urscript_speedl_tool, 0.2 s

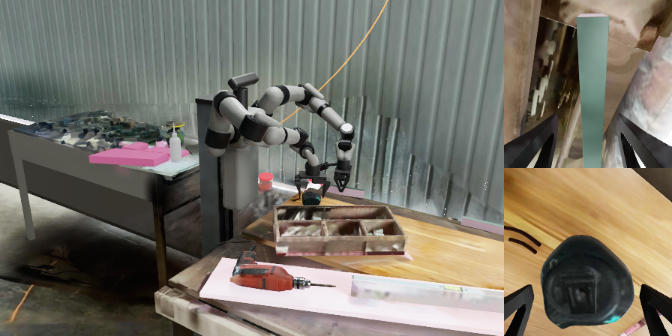R 236 758 1762, -1 100 1, 100 1 -2, 89. L 400 816 1980, 0 100 0, 29 0 96, 50. Base. Camera 827, 0 34 94, 100 0 0

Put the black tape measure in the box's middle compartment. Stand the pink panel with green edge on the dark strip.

speedl(in_tool([-0.005, 0.004, 0.015, -0.02, -0.02, 0.01]), a=5) # right
rq_move(120) # right
speedl(in_tool([-0.002, 0.005, 0.022, 0.00, 0.03, 0.00]), a=5) # left
rq_move(237) # left
set_base([0.000, 0.000, 0.00])
